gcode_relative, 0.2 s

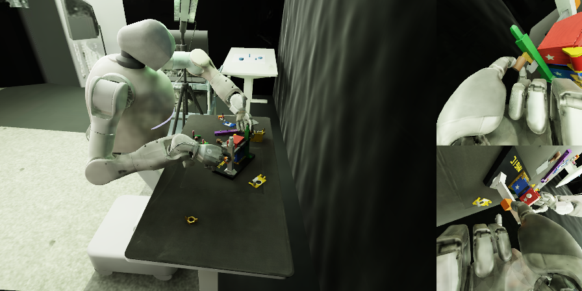R 418 -138 135, 36 52 -77, -84 55 -2, 35, tips -54 -73 197, -51 -116 196, -28 -80 96, -7 -84 89, 10 -90 78. L 557 101 149, 17 -99 4, -1 -4 -100, 16, tips -41 81 192, -40 105 191, -25 77 97, -6 79 93, 13 85 83. Camera 473 -1095 816, -6 84 -53, 100 7 0

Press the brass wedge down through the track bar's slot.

T1 G91 G1 X0.0 Y0.0 Z0.0 A0.0 B0.0 C0.0 S37.3
T2 G91 G1 X0.1 Y0.3 Z-2.1 A0.0 B0.0 C0.0 S0.0
